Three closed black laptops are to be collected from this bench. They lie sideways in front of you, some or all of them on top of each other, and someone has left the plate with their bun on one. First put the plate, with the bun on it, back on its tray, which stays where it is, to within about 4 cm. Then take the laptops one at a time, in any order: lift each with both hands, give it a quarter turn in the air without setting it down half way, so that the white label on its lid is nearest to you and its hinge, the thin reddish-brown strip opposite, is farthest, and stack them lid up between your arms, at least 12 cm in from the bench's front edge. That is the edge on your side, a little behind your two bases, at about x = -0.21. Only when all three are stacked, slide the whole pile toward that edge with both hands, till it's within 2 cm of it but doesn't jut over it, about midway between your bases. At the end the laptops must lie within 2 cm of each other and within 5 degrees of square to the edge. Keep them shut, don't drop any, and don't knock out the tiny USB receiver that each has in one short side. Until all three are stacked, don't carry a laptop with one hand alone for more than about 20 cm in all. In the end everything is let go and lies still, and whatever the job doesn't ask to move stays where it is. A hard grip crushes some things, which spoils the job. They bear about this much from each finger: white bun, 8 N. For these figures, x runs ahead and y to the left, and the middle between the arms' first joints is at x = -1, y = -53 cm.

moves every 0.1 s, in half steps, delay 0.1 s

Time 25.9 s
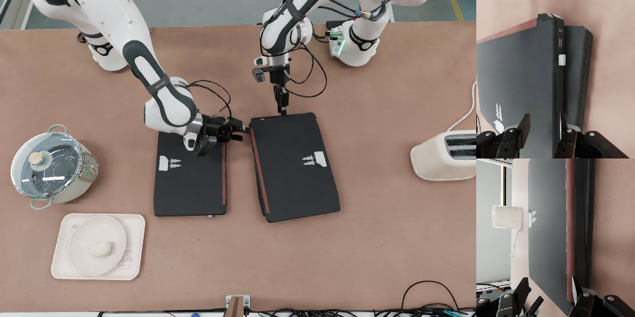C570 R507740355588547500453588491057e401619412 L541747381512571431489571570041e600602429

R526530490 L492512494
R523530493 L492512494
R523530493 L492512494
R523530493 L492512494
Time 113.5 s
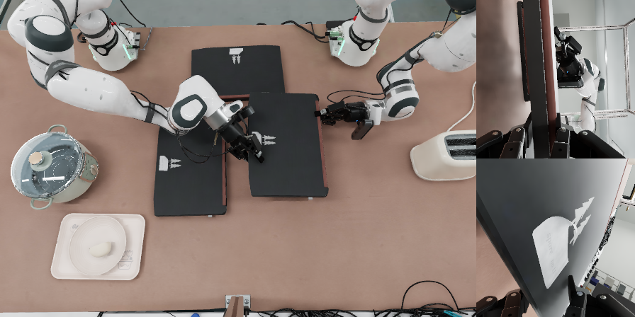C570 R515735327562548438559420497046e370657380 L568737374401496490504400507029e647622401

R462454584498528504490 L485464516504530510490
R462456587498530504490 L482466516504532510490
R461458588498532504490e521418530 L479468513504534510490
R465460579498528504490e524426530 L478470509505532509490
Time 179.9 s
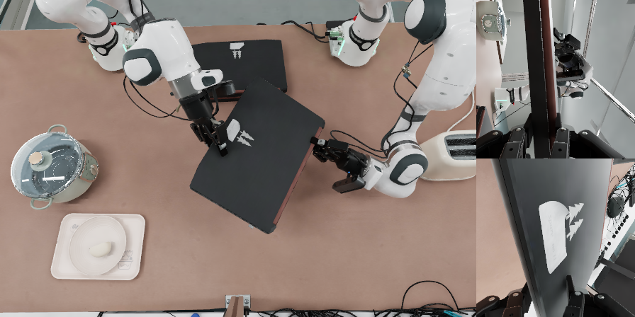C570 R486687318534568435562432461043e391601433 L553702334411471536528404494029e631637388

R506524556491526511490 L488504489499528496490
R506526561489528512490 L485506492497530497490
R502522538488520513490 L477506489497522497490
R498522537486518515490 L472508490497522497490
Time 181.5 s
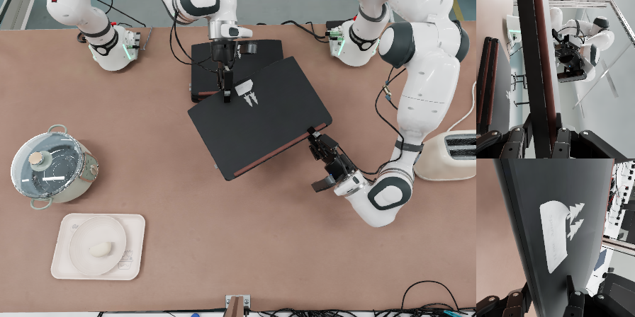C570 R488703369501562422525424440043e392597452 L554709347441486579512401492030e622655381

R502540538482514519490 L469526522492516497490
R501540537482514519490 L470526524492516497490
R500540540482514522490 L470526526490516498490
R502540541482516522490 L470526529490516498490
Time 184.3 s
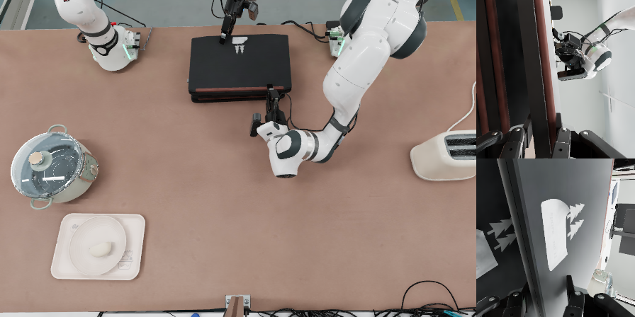C570 R481736458465549420494414449043e423622479 L528734406488504599508400505030e593645391

R485512513493504522490 L496494541495494497490
R485510508493504522490 L497490532496494498490
R487510498493504522490 L499490523496494498490
R488510495493504522490 L497490521497492497490
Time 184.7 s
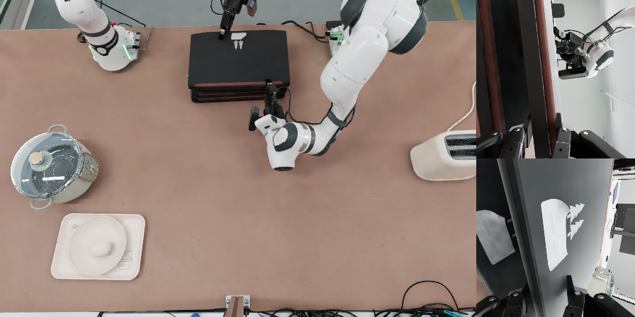C570 R480737463465549420495414449043e423623481 L527735411489505599508401506030e592643393

R488510495493506522490 L496490520499492499490
R486510496493506522490 L494490521499492499490
R484510500493506522490 L493490522499492499490
R483510499493506522490 L493488522499492499490
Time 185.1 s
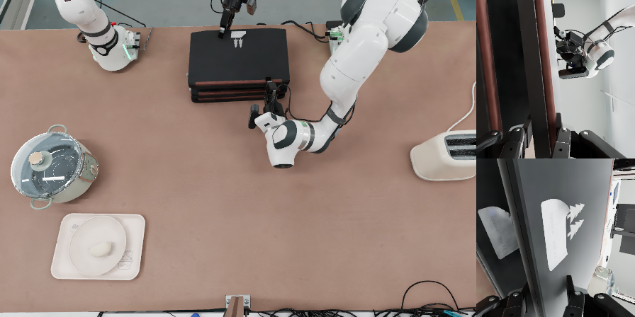C570 R480737465465549420495414449043e423624482 L527735413489505599508401506030e592641393

R485510492492506521490 L493488517497492497490
R487508488492506521490 L495486510497492497490
R487508482492506521490 L497486505496492498490
R488508481493506522490 L498486504499492499490
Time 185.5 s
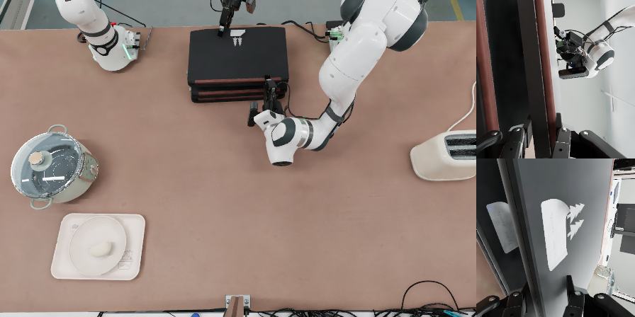C570 R479737467465549420495414449043e424624482 L526735415489505599508401506030e592641394

R490508480493506522490 L498488504499492499490
R490508480493506522490 L498488504499492499490
R490508480493506522490 L498488504499494499490
R494508481495504518490 L500490503
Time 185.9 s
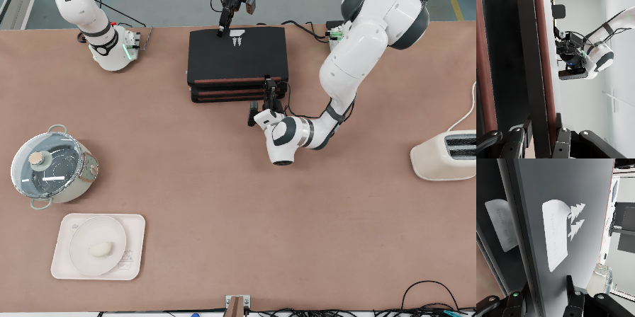C570 R478737466462546420497413451042e425626483 L526735415487507599508401508030e592639394

R498506483496502514490 L501492504
R501502486499500508490 L501494504
R502500490 L500496506
R500498494 L497496508
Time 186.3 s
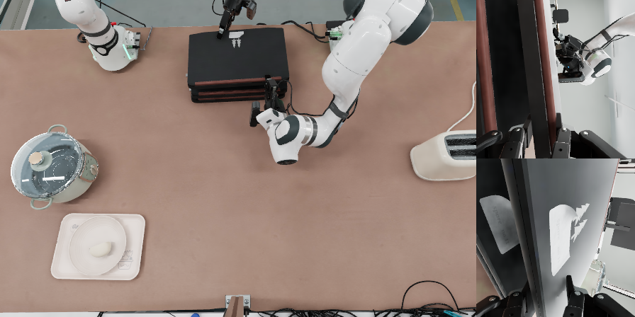C570 R478738465458543420501412453042e427629483 L527734414485508598507401509030e592637395

R500496494 L495494507
R502498496 L495494507
R503498495 L495494507
R503498495 L497494505
R503498495 L497494505
R505498493 L497494505
R503498492 L496494504
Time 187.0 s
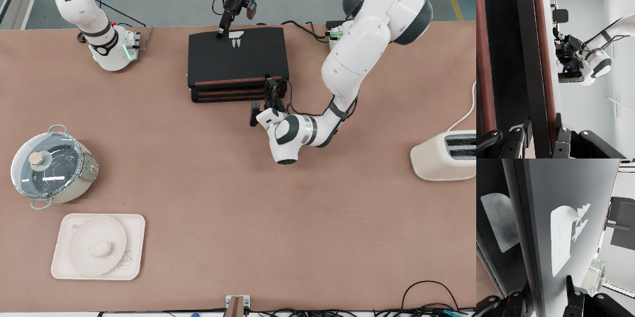C570 R478738465458543420502412452042e427630483 L526734414485508599507401509030e592637395

R503498492 L496496504
R503500492 L494498502
R502502490 L494500502
R502502490 L494500502
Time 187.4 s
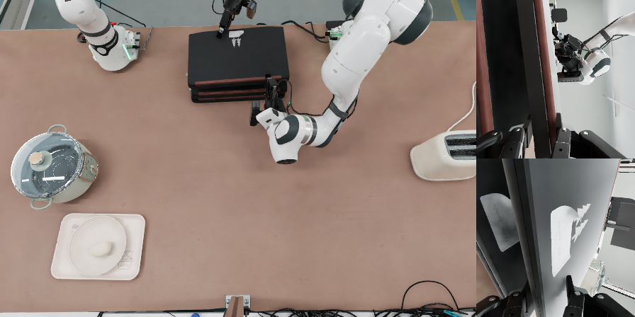C570 R478738465458543420502412452042e427629483 L527733415485507599507401508030e592637395

R502502490 L494500502
R502502490 L494500502
R502502490 L494500502
R502502490 L496502501
R502502490 L496502501
R505512490498498504490 L497514500498502504490
R506522489497500508490 L496528498497502508490
R506526489497500508490 L497534497498502510490
R510532491495500507490 L499538496495502510490
R512528492497500505514 L500534497495502507490
R513520491497500503512 L503526500494504505490
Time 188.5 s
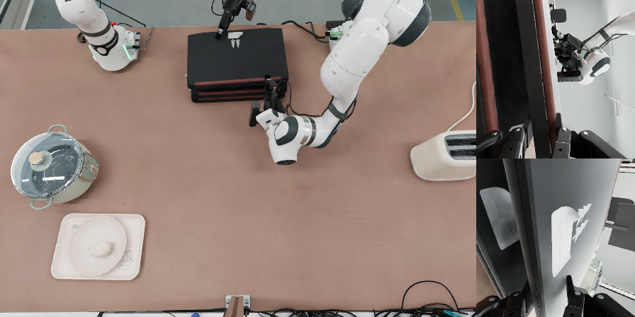C570 R476739465456541420505412453042e428630483 L526736414485507599509401509030e592638395

R510514496499500501519 L506520498491504505490
R507508502497502500515 L507518496489504502490
R499502511493504495509 L510518494487502501490
R494502521493504495500 L515520492484502500490
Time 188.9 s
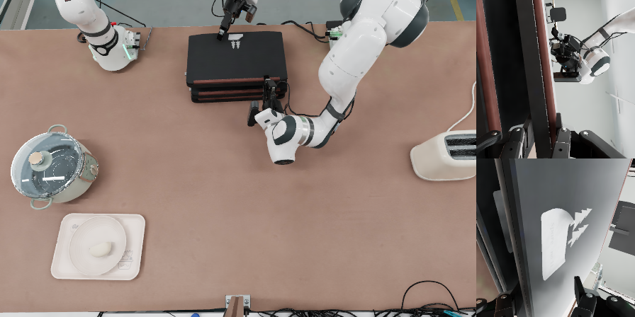C570 R477741464457542420509414450061e428631483 L525736415486508599512401509030e591639395

R491504529493506495500 L519520491483500499490
R486504539495506494500 L520520490483500499490
R483504547495506494500 L523522490485498498490
R478504554495506494500 L523524490486498496490
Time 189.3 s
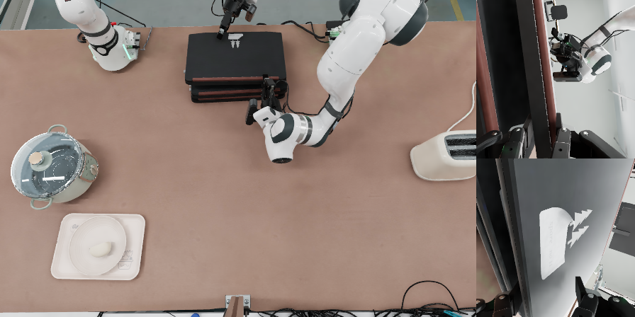C570 R477741466457542420510414449064e428631484 L524736416487510599513402512030e590638396

R480504550493508495500 L525524489486498496490
R477498547492508494500 L525524489488498495490
R478494541491510492500 L525522489488498495490
R476492540491512492500 L525522489488498495490
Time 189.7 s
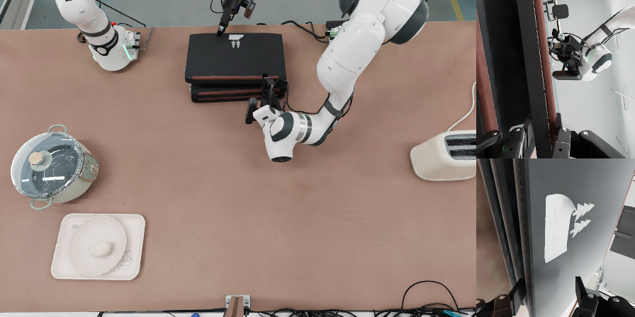C570 R476742470459543420511415449064e428631485 L524736416487511599514402512030e590637396

R477492534489512494500 L523522487488498495490
R477488531489512494500 L523522487488496495490
R478482527489512494500 L523520490490498495490
R481484524489512491500 L523520490489498496490
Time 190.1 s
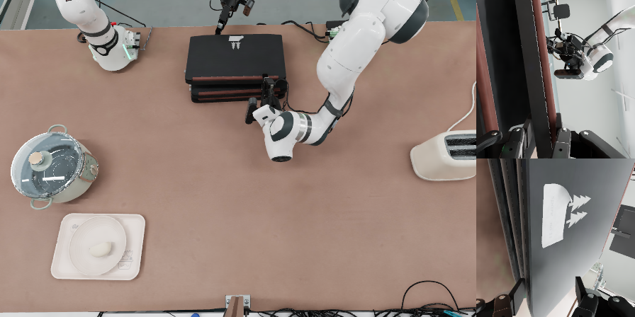C570 R475740473458542420512415449064e427631486 L524736416487511598513402513030e590637397

R484498522492510491500 L523522490490498498490
R486512520495510491500 L520520490492498497490
R486522520495510491500 L515516487493498498490
R485526519495510491500 L508510485
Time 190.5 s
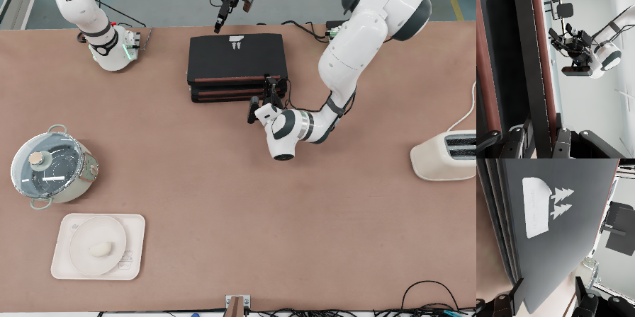C570 R475735473458541419511414450064e426630486 L526738417487514598512402516030e591635397

R483526520495510491500 L502506485
R483528520495510491500 L497504487
R486526518495510491500 L493504493
R492524512495508491500 L490504495
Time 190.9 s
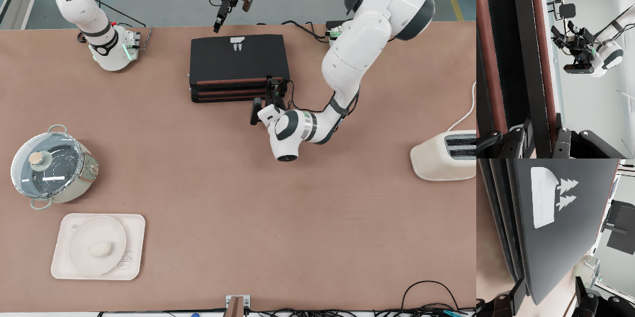C570 R473736475457541420510414450064e426630486 L528738416487515598511402517030e592634397

R498518507495506491500 L490504498
R503510503496504493500 L490504498
R505504503 L490504498
R505500503 L490504498
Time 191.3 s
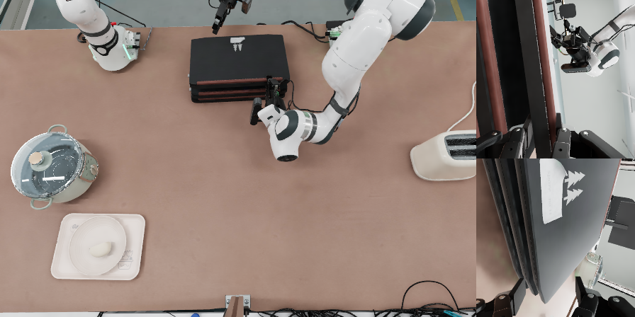C570 R473739475456541420506412452064e427631487 L528738416487515598512402517030e592634397

R504498502 L490504498
L490504498
L490504498
L490506498
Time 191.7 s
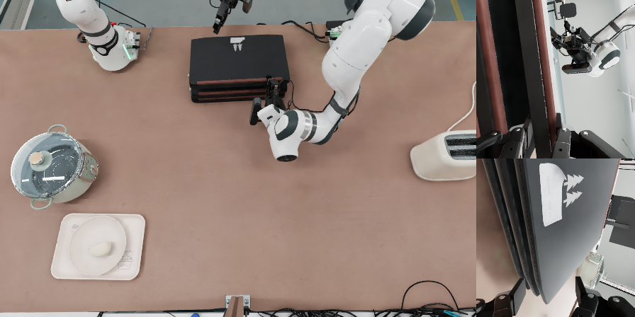C570 R473739476456541420505413452064e427632487 L528738415487516598512402518030e592634397

L492506499
L493506501
L493506501
L494506500
L494506500
L496506501
L496506501
L496506501
L496506501
L496504501
L497504503
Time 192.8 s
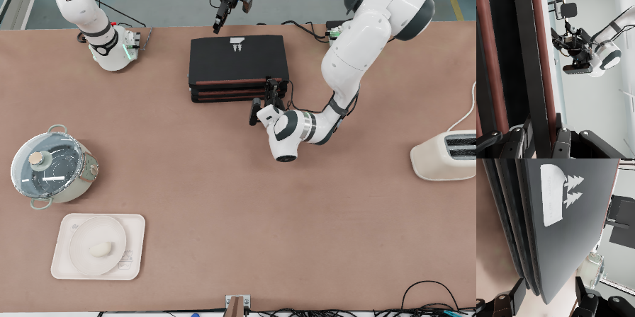C570 R473739476456541420505413452064e427632487 L527739415487516598512402518030e592635397

L497502503
hold
L498498504
L498498504
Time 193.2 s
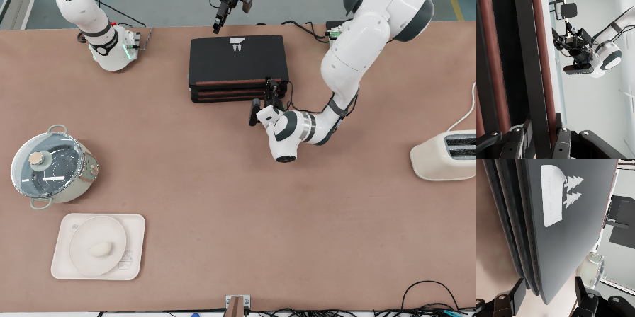C570 R473739476456541420505412452064e427632487 L527739415487516598512402518030e592635396

L500496503
L500496503
L500496503
L500496503
R501474501500500500460 L502494509
R501452504500500500460 L506494513501496501490
R501426507500500500460 L508494512
R502408511503500500460 L508494509
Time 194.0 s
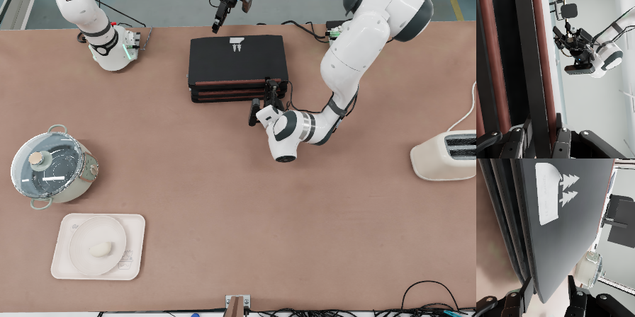C570 R473736476456540420506412453038e426631486 L527739415486517598512402518030e592635397

R502410511503500500469 L505502509497494487490
R502420509504500502477 L502510506490488474490
R501448504504500502489 L504510510477488475514
R500474500 L506502516467492481511
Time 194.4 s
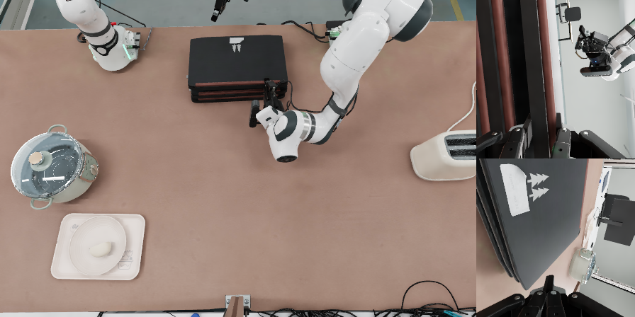C570 R473723478456540420504412453000e423625486 L525743414483520597505402521031e591633398

R499490499 L511490522461496486522
R497498497 L517484528457498487520
L526480536461500489519
L532488536462498491509
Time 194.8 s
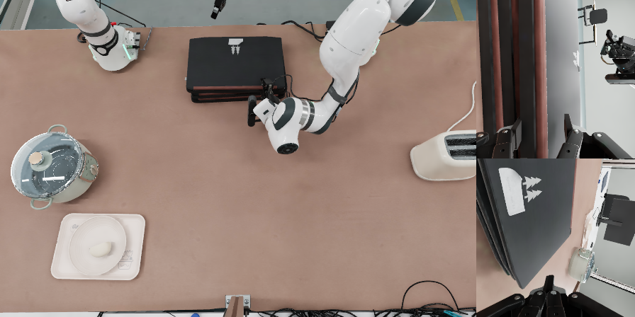C570 R473722478456541420504412453000e422624485 L522745414482538591502408539052e591626403

L535488533474500491510
L535494528481500490500
L540492521485500492506
L543492515485500492500
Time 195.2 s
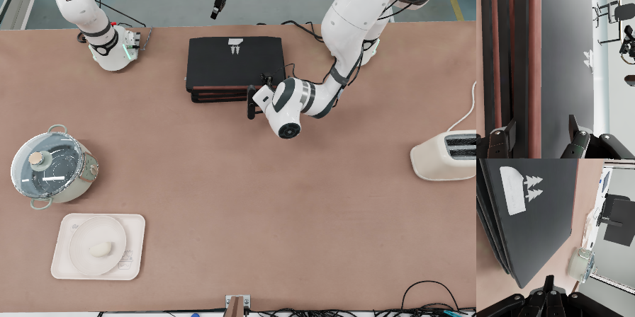C570 R473722477456541420506412452000e422624485 L522745416481552583501415553063e592617412

L549492510481502493508
L554494503475502493500
L558494497472502493500
L561492494471502491500
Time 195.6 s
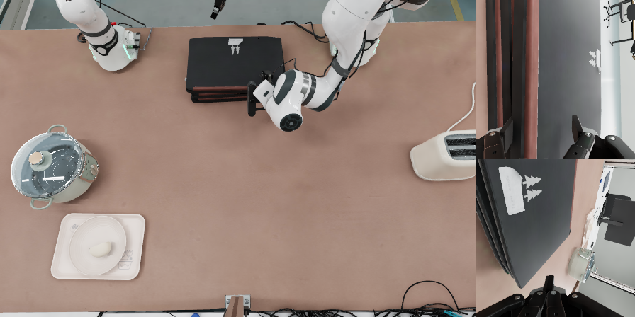C570 R473721477456541420505413452000e422624485 L522745416480560578500420561070e593613416

L564498491471504491500
L569502490474504491500
L567500489475504490500
L567496489478506490500
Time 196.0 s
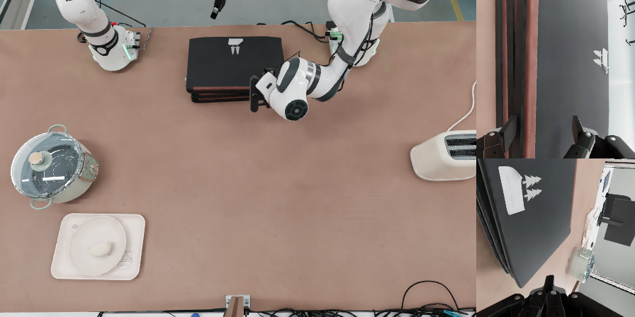C570 R473721477456541420506412452000e422624485 L524743414479568570499428569070e596607422

L564486491484506490507
L560478492488506489507
L558480494489506488507
L557482495494506487500
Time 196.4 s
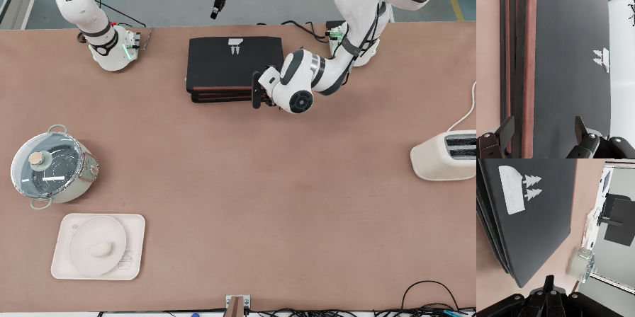C570 R473721477456541420506413452000e422624485 L524738412478571567500432573077e598604426

L560486498495506486500
L559488501497506484500
L558490499497504484500
L558490499498504486500
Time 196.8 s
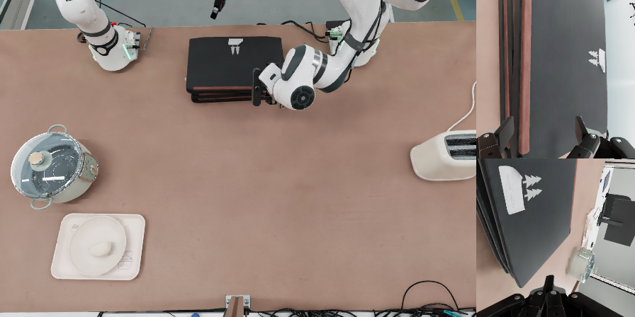C570 R473721477456541420506413452000e422624485 L524735412478572566501432574077e600602428

L558490499498504486500
L558494499498504486500
L558500499497504484500
L558504499497504484500
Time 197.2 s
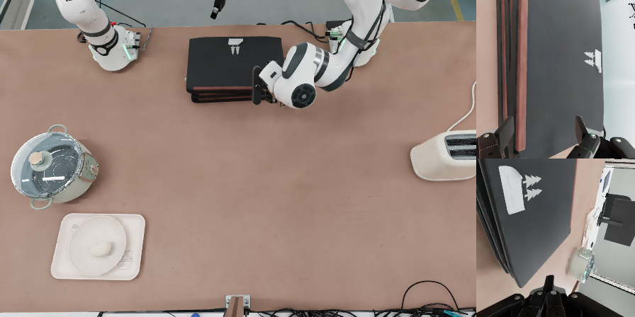C570 R473721477456541420506413452000e422624485 L525733412478572566501432573077e601601429

L558508499497504484500
L557508501498504486500
L557510501498504486500
L551506500498504489500
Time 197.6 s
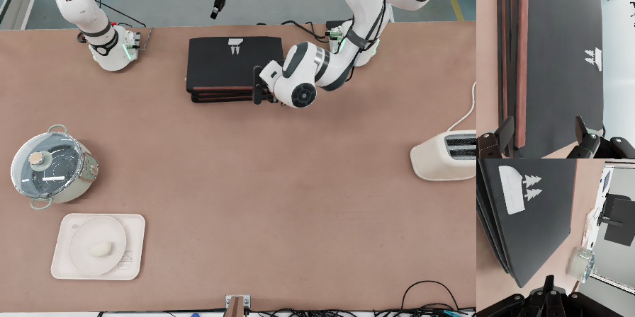C570 R473721477456541420506413452000e422624485 L527733412480572566499432574077e601601430

L537504499498504491500
L521500500
L507500499
hold
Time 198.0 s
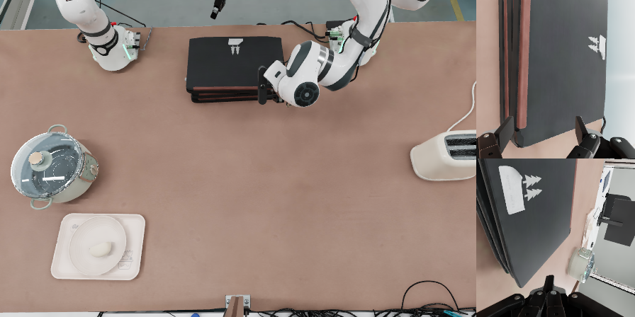C570 R473721477456541420506413452000e422624485 L532733412484574566497433574077e602600431

hold
hold
hold
hold
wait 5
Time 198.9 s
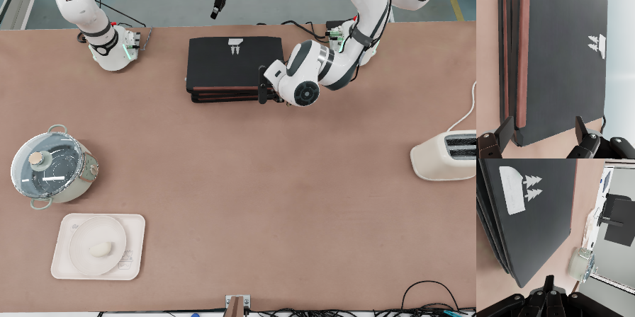C570 R473722478456541420506413452000e422624485 L532733412484574566498433574077e602600431

R506492489507492499500 L493492495498508504460
R513484478514486501500 L488482492495516510460
R521470457525476502500 L481466487492526515460
R528454441532470503500 L475454484490536519460
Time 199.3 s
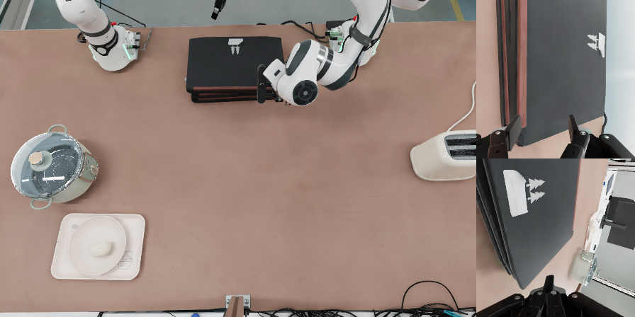C570 R475721476459546421507415447000e419620482 L531732411486575565503435576046e602600431

R528444430537464502500 L473444481489540523460
R527440425537462502500 L472438480488544526464
R525442425537460502500 L473438481488544526476
R524444428537458502500 L477440483487544525492
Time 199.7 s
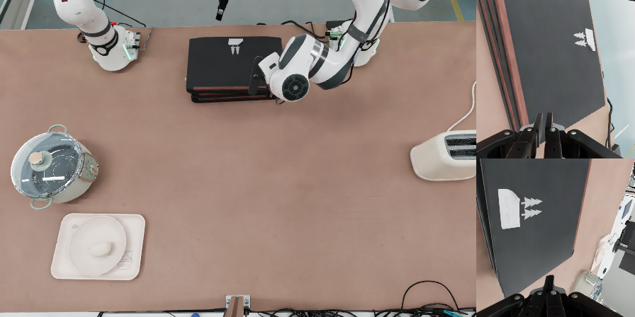C570 R480715468469560426515426434000e411610475 L528726409491577564522439576005e602600432

R524448431537458502500 L478448484487544525500
R527448431537458502500 L481454485487544525500
R525448432537458502500 L485464486487544525500
R525448435538460504500 L488474487489544523500
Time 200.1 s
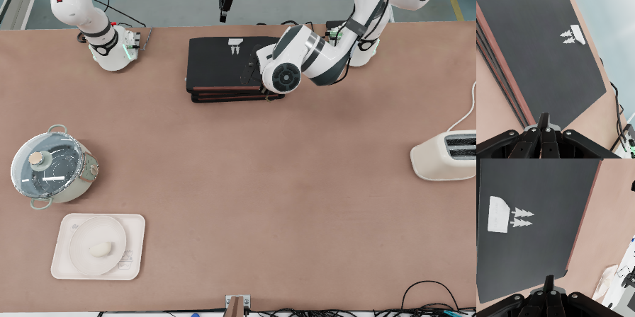C570 R485708458483574435529440425000e398600468 L524719406495580560545448573001e602599433

R521452439538462504500 L491484487489544523500
R521456442538462504500 L494492487489544523500
R518464442538462504500 L497502487489542523500
R515472441540460502500 L498512486489542523500
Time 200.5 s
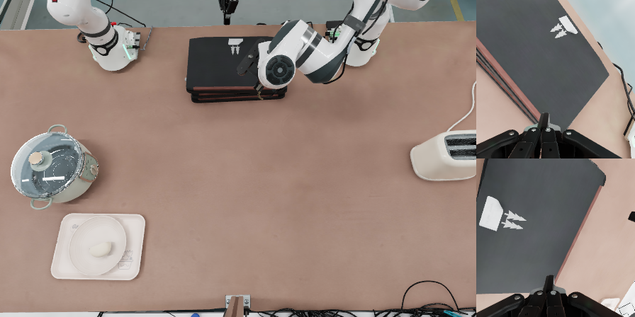C570 R489702448494585448544455422000e386595463 L524718404499583556564458564001e602599434

R511482443540460502500 L500524484489540523500
R508488440538460504500 L502532485489540523500
R502498439537458502500 L507546486489538523500
R501504441537458502500 L511556488489538523500
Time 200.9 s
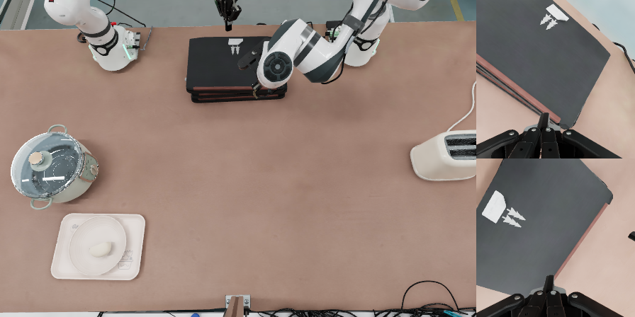C570 R491699437502595468561474426000e378593460 L524720401501586551581470550001e602599434

R495516440535456501500 L513566488490538522500
R491524439533456501500 L516572488490538522500
R485536438533456501500 L516576488490536519500
R480544438533456501500 L516578488490536519500
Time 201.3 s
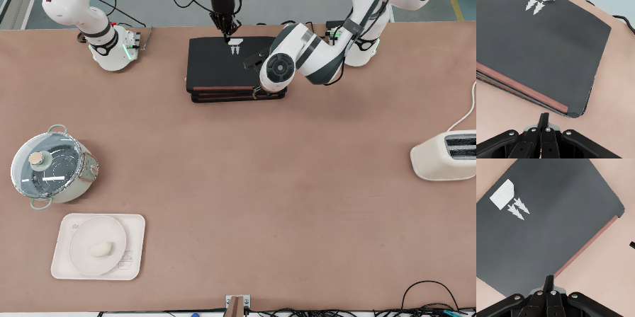C570 R489703428506599484574485435000e376592458 L527727400501588547590479538001e602599433

R477554440530456500500 L513574491492534518500
R478562442528458499500 L513570491492532518500
R489556454521466500500 L509556492495524515500
R490562458520468498500 L507552493493522514500
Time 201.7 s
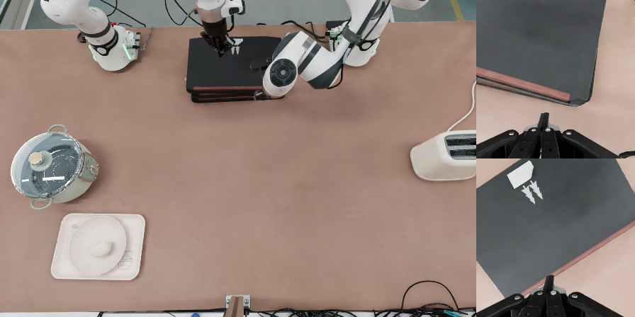C570 R483710419507600500586494450000e377592455 L529737398501590543596488524001e601601431

R491566460520466498500 L509550495493522514500
R488570460520466498500 L509552495493522514500
R483576454520466498500 L507554499494520511500
R482578449520466498500 L507554502495516510500
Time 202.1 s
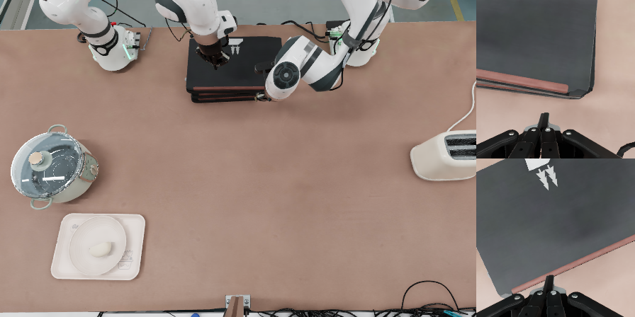C570 R477720412507599512594498465000e382594451 L531743397500592539599495513001e600602429

R482578449520466498500 L505554503497516508500
R483578448520466498500 L504554507498512507500
R486578448520466498500 L502552509498510507500
R491576447521466497500 L502552509497508505500
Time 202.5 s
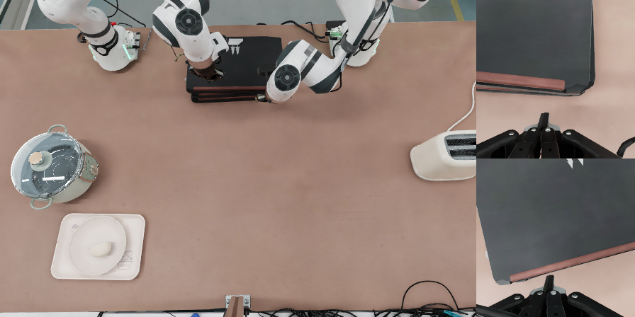C570 R471730406505598520597500478000e387596446 L532749398499592538600497509001e599603427

R493578450521466497500 L501546510498508504500
R493580453523466499500 L502542511498506504500
R494580454524466500500 L501538510498506504500
R506560468520474498500 L501530507
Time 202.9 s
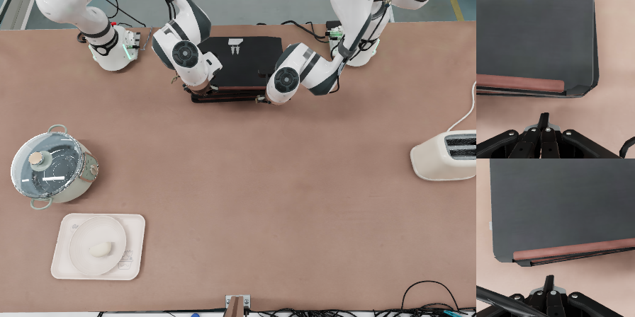C570 R464743398501596529600501495000e394601438 L532754400499593538600498506001e598605425

R515558484517482498500 L501528507
R521554500514486498500 L500526506
R521550508511488498500 L500526506
R521546508511488498500 L500524506
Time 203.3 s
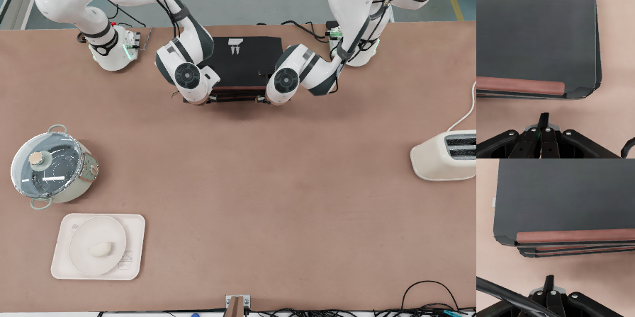C570 R462750396498594534600502500000e399605432 L532756400499593538600499506001e597605424

R523534501507490496500 L501522504
R524532500506494495500 L501522504
R527528500506496495500e515524468 L501520504
R525528502506496495500e513522470 L501520504
